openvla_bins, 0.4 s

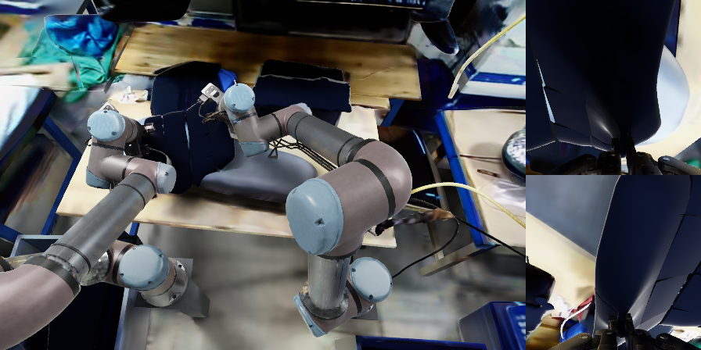R -147 -207 1070, -29 -3 96, -92 28 -27, 10. L -416 -143 1020, -13 -8 99, -96 28 -10, 9. Camera 1041, 2 -51 -86

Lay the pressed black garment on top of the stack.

142 116 127 128 129 129 0 141 115 127 128 129 129 1
